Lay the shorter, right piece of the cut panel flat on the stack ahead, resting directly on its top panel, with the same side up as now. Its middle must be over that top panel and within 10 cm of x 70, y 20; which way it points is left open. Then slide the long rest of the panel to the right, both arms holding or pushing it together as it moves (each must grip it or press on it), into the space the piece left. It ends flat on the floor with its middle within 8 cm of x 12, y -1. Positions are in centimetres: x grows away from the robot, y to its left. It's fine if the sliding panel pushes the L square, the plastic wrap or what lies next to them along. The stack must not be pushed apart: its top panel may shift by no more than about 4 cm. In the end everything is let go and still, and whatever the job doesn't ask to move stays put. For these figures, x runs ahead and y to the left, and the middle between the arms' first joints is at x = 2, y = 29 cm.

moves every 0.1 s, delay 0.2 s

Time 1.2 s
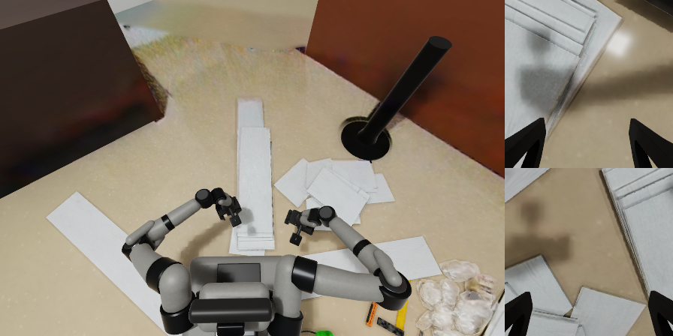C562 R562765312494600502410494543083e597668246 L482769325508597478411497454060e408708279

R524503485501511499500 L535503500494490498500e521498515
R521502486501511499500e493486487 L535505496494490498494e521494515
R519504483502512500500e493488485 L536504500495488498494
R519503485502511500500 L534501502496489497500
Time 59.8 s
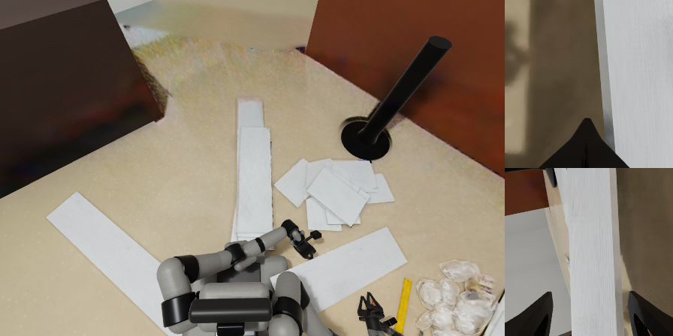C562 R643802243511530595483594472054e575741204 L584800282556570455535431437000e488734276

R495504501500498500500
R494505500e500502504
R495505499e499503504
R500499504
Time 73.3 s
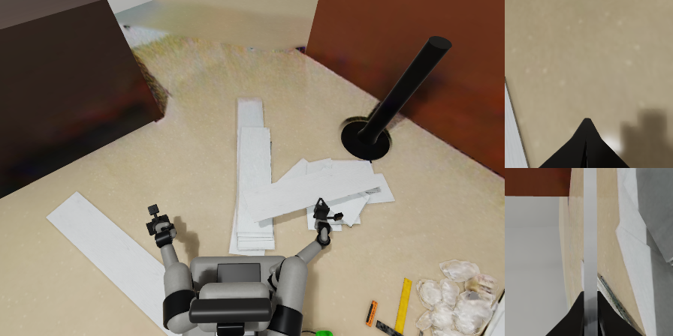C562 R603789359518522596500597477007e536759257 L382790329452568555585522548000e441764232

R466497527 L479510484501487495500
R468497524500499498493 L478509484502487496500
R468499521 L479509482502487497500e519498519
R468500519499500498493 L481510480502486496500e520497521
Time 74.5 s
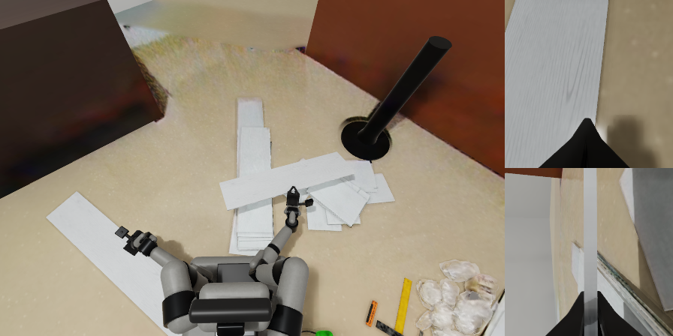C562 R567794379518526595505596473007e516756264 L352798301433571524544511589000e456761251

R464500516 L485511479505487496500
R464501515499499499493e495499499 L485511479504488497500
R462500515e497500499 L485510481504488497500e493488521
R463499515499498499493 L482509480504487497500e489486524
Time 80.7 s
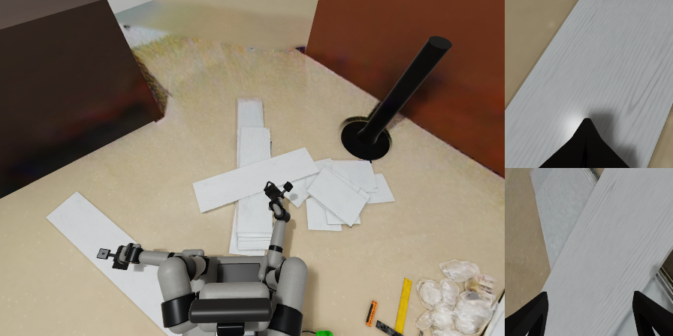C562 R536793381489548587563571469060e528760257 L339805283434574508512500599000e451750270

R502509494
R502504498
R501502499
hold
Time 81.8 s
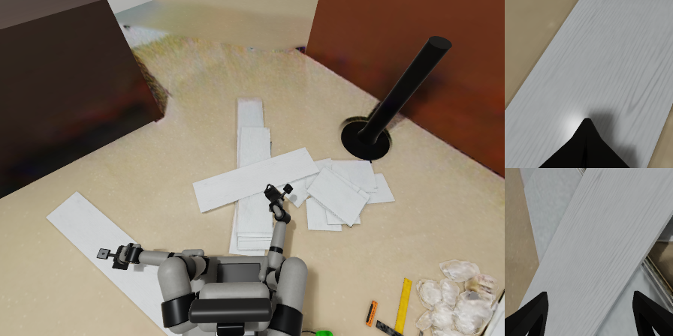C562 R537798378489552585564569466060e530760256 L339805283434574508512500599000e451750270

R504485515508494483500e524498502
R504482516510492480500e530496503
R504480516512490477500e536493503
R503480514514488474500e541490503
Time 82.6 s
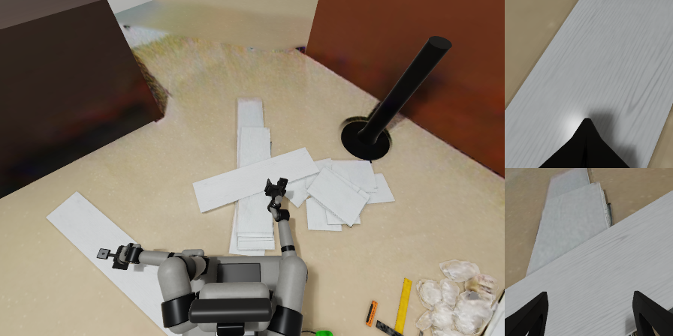C562 R539788386491531595595530500060e553756257 L339805283434574508512500599000e451750270

R500495482514473467500e551465502
R504503470511471467500e550459500
R511509459508469468500e548453499
R520515448504467469500e545448498
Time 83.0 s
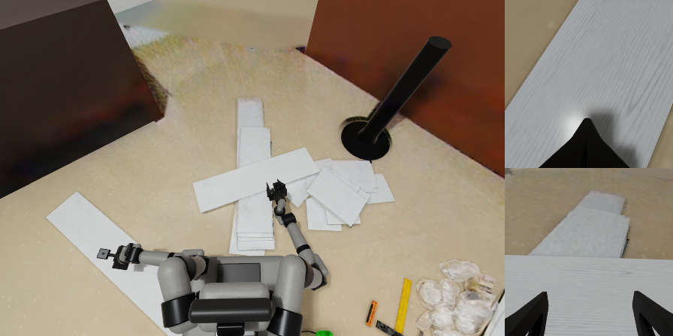C562 R537785381469520593593485534060e572744258 L339805283434574508512500599000e451750270

R531519436500466470500e540443496
R543520424497467471500e535440493
R555518414493468473500e530438490
R565513405488471476500e523437488
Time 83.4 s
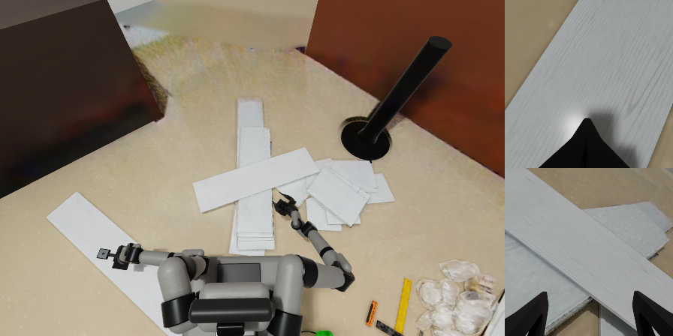C562 R544792358440534573555451568060e589724257 L339805283434574508512500599000e451750270

R573503399485474478500e517437486
R575492395483476481500e512438484
R574481394481480484500e506441483
R568472395480484486500e501445482
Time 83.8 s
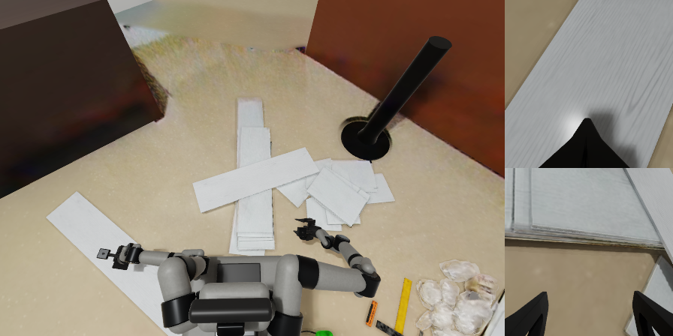C562 R569797319432563538507454589060e597700252 L339805283434574508512500599000e451750270

R560465398480487489500e497449482
R551459406481490491500e494455483
R541460413481493493500e492461484
R529462423483495495500e492469485
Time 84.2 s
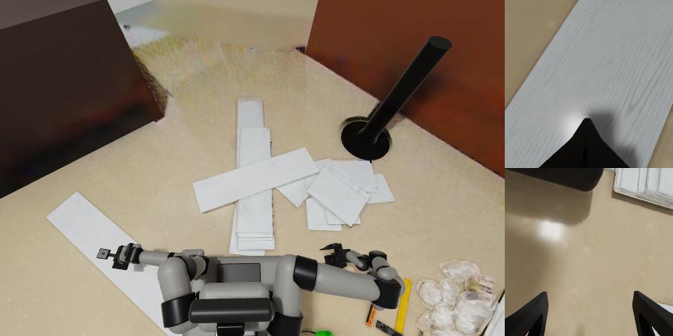C562 R595786279440580505481480596060e598680245 L339805283434574508512500599000e451750270

R522466444488497496500e492475487
R513473461492498498500e494482491
R507484475495499499500e496490495
R501493488e499496498
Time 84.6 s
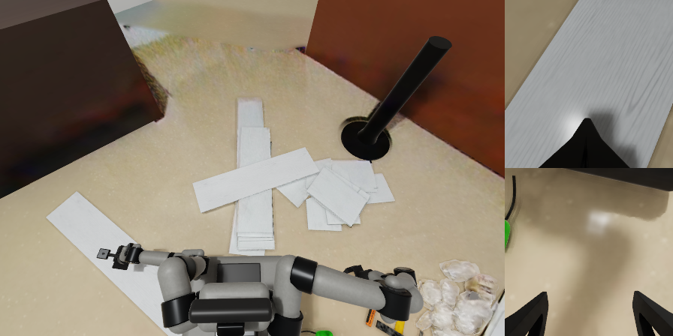C562 R607772251446583486476501597060e596668240 L339805283434574508512500599000e451750270

R498499494
R497500497
R498500498
R498500498
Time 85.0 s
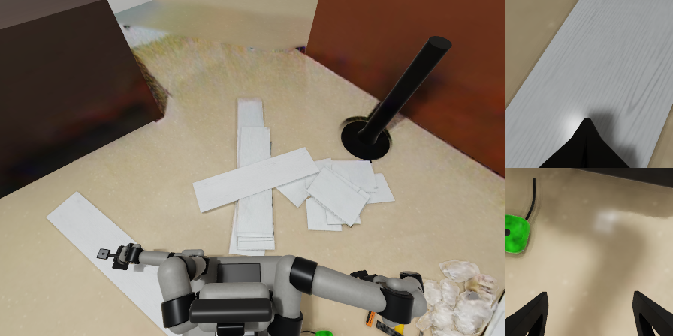C562 R609769247447583483476504597060e595666239 L339805283434574508512500599000e451750270

R497500498
R498500498
R498500498
R498500499
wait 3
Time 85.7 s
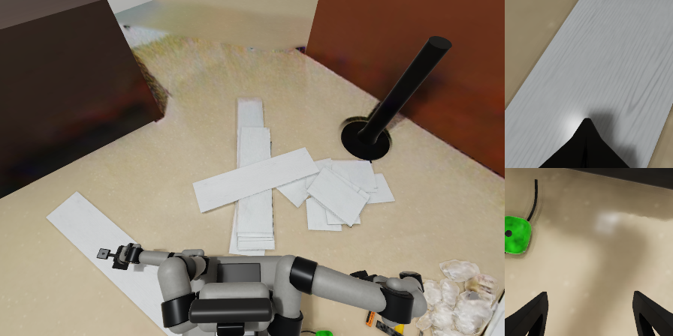C562 R609769247447583483475504597060e595666239 L339805283434574508512500599000e451750270

hold
R493504487499499500489
R485508475498499500489
R483510469497499500494
R486508474498499499491
R486509474499499499491
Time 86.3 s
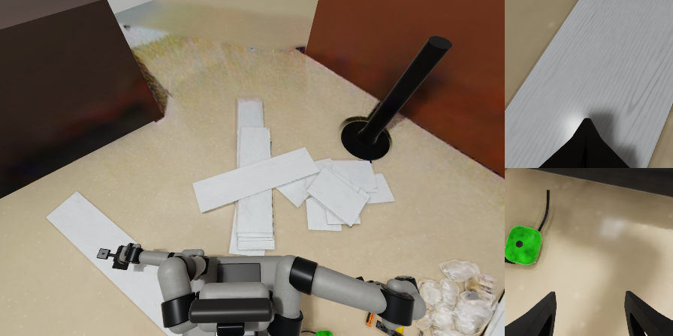C562 R604772239446582479474507596049e594665238 L339805283434574508512500599000e451750270

R485509472498499499494
R485509473498499499490
R485509474499499499490
R485509472498499499494
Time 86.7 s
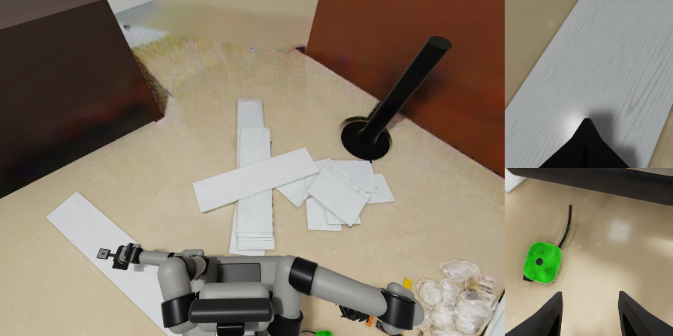C562 R597775227446581475472511595037e593664236 L339805283434574508512500599000e451750270

R485509472498499499490
R485510472498499499490
R484510470498499499495
R483510471498499499491
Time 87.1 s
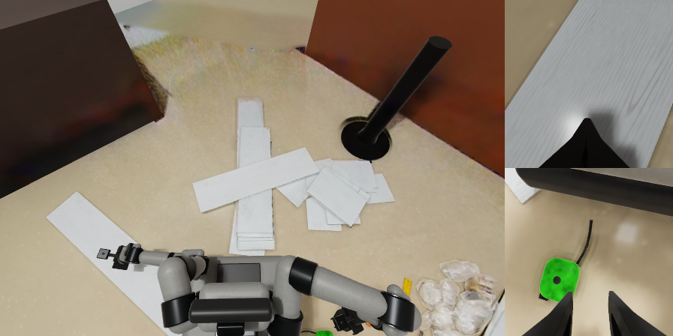C562 R590779215447580472471514595022e593664235 L339805283434574508512500599000e451750270

R482511472498499500491
R483511474498499501494
R489508484
R491506488499499500490
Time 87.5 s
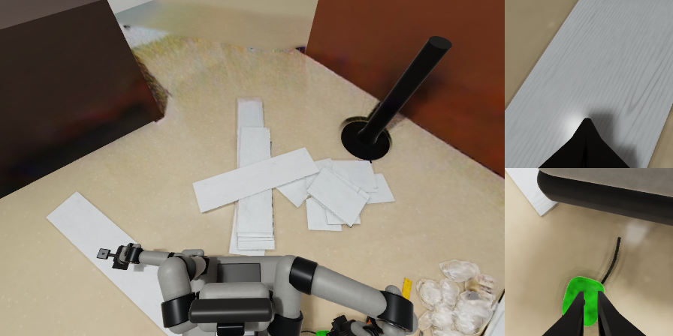C562 R584782203449580469470518594010e593665234 L339805283434574508512500599000e451750270

R492506488499499499490
R491506486
R493505488
R495505492
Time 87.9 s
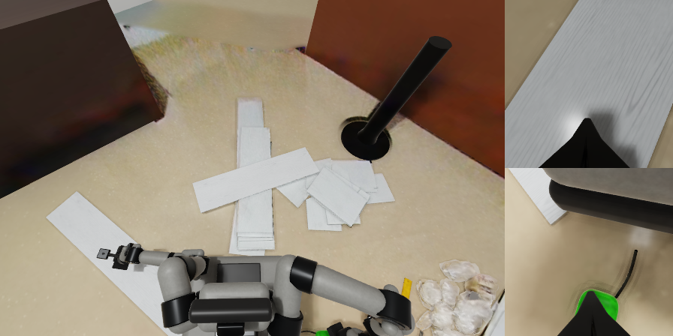C562 R581784197449579467470520593000e594668235 L339805283434574508512500599000e451750270

R496504493499499500500
R497504494
R497504495
R496503493
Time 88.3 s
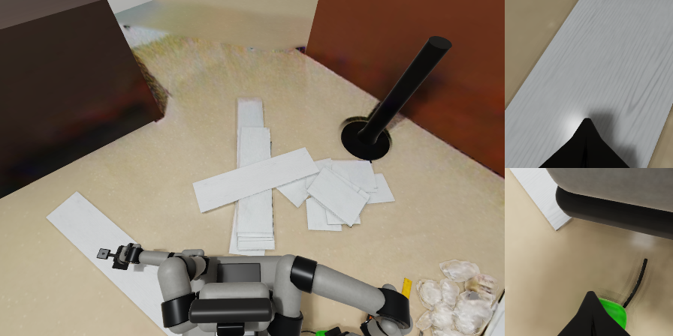C562 R579785193449579466469520593000e594670236 L339805283434574508512500599000e451750270

R497503494
R497503496
R499502499
hold
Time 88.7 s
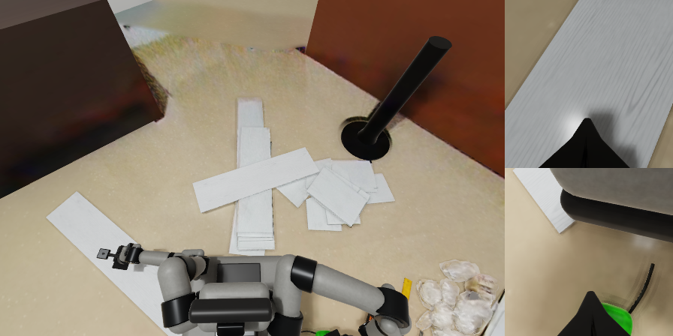C562 R577786191449579465469521593000e595671236 L339805283434574508512500599000e451750270

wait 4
R496505486499499500500
R493509472
R489510462497498500500
R492510462497498499500
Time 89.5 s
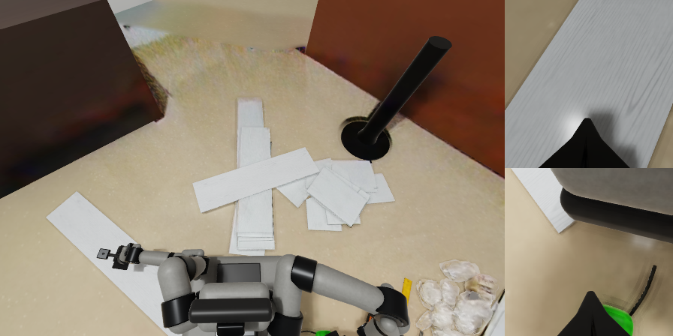C562 R576788188449579466469520593000e595674236 L339805283434574508512500599000e451750270

R491510465
R491510463498499500500
R490510463497499499500
R489511464 Le500496505
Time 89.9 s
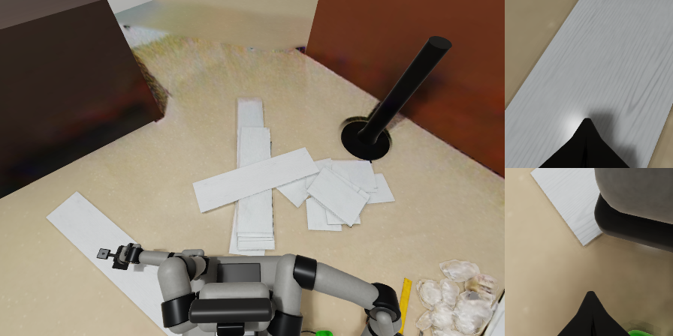C562 R573792174451579463467522592000e597685238 L339805283434574508512500599000e451750270

R488510464498499500500 Le500496506
R485507461 L500500502
R481498451495500500500
R481498454495500500500
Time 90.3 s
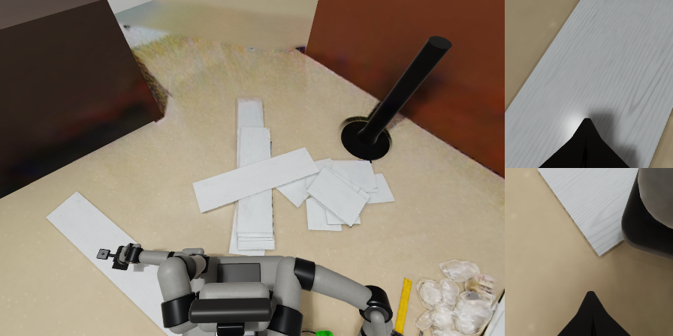C562 R569800164453580462465523591000e598698236 L339805282434574507511500599000e452749271

R480505463 L503504508500504500500
R478509469 L505508516500507500500
R473508470499501500500 L508512521500509500500
R469507471 L509516517499510500500
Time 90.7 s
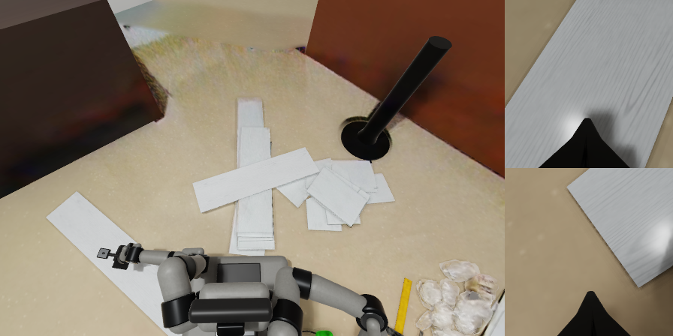C562 R562802149455578457464527589000e598707229 L339806285434574510514499599000e452750271

R469510475 L509516514498510500500
R472513478 L509515515499509500500
R473513479499499499500 L508514516499509500500
R472513479 L508514517499510500500
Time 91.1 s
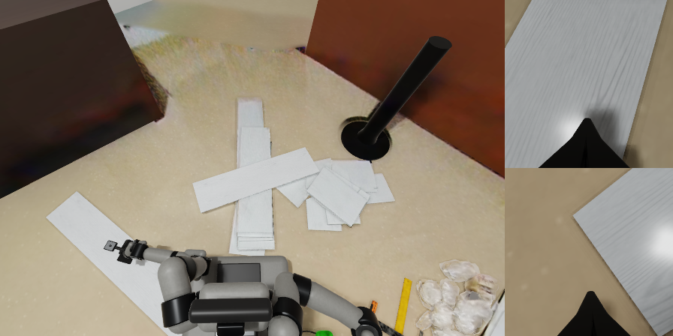C562 R550806139453578458465527590000e595715220 L342810293435574519527499596000e453751269

R471513479e482523484 L507514515499510500500
R471514479499499500500e480524485 L506514514499509501500
R470517484 L504513514499509501500
R471523490 L505512516499509501500
